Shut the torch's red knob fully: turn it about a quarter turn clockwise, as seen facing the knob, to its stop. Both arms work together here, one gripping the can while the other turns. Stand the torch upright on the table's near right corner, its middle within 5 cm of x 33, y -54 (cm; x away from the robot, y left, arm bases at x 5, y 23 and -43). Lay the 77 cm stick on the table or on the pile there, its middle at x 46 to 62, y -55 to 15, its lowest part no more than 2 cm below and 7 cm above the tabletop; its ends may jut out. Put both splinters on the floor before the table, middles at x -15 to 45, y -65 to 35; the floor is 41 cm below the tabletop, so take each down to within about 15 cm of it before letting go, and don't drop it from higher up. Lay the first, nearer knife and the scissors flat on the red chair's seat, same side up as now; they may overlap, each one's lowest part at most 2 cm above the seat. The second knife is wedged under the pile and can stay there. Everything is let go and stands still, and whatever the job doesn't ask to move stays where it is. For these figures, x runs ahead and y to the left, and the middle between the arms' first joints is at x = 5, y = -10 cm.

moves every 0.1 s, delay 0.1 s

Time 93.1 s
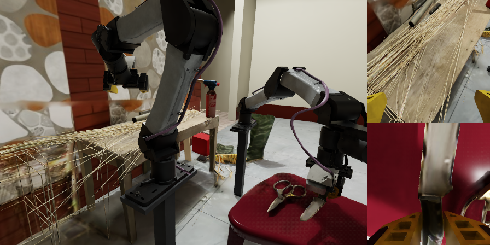C515 R601583370503600499429503570022 L451515432500561579600499501094

R499509500
R497508498
R497509497
R497511497
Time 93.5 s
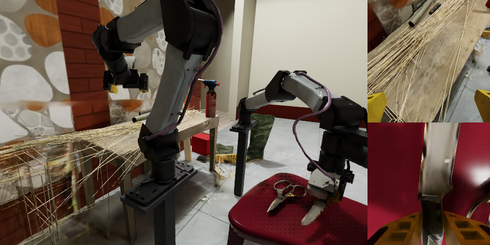C515 R602586370503600501429501570022 L451515432500561579600499501094

R497511496
R497511496498500502490
R497509497
R497508498499500502533
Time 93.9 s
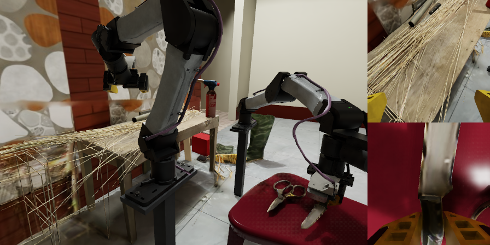C515 R602588370503600500429502570022 L451515432500561579600499501094

R497507499499500502533
R497507500500500502527
R497506500
R497506500
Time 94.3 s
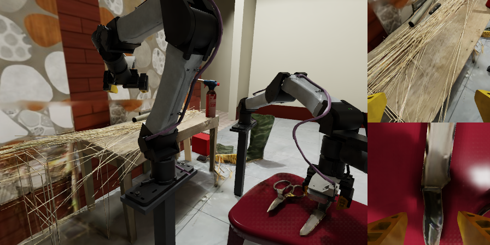C515 R602589370503600500429502570054 L451515432500561579600499501094

R497505500
R497503499
R497501499
R497501499
